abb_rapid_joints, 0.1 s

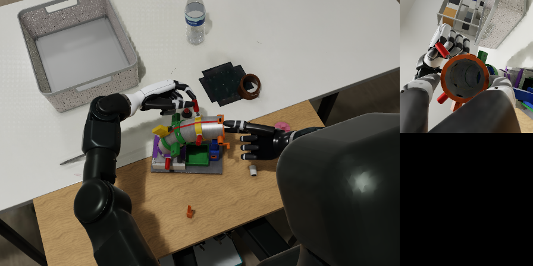R joints -42 -47 49 -24 122 8 -45, 454 -74 175, 67 74 2, 23 -18 -96, 61, tips -19 32 218, -12 106 212, -21 60 145, -42 70 137, -64 81 133. L joints -75 21 -51 60 -43 -3 -57, 519 -19 235, -52 -85 7, 76 -50 -41, 12, tips 25 101 183, 18 136 181, 26 99 132, 45 106 120, 66 117 112. Camera -4 184 1107, 44 -18 -88, -38 -93 0
T_ROB_R: MoveAbsJ [-41.7,-46.9,48.7,-23.8,121.6,7.5,-44.8], vmax, fine, tool0;
T_ROB_R: g_MoveTo 60.8;
T_ROB_R: Set_thumb [-18.9,32.0,218.1];
T_ROB_R: Set_index [-12.5,106.2,212.4];
T_ROB_R: Set_middle [-21.0,59.8,145.1];
T_ROB_R: Set_ring [-41.8,69.9,136.5];
T_ROB_R: Set_little [-63.9,80.8,133.4];
T_ROB_L: MoveAbsJ [-74.7,21.1,-51.4,60.0,-43.1,-2.5,-57.0], vmax, fine, tool0;
T_ROB_L: g_MoveTo 11.8;
T_ROB_L: Set_thumb [24.6,101.3,182.5];
T_ROB_L: Set_index [17.8,135.7,180.8];
T_ROB_L: Set_middle [26.1,98.6,132.1];
T_ROB_L: Set_ring [45.3,106.1,119.6];
T_ROB_L: Set_little [66.2,116.6,111.9];

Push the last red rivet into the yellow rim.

T_ROB_R: g_MoveTo 16.2;
T_ROB_R: Set_thumb [-18.8,31.9,218.1];
T_ROB_R: Set_index [-12.6,105.7,212.4];
T_ROB_L: MoveAbsJ [-75.3,20.4,-51.4,61.9,-43.0,-3.4,-58.1], vmax, fine, tool0;
T_ROB_L: g_MoveTo 0.0;
T_ROB_L: Set_thumb [24.6,101.4,182.5];
T_ROB_L: Set_index [17.8,135.6,180.8];
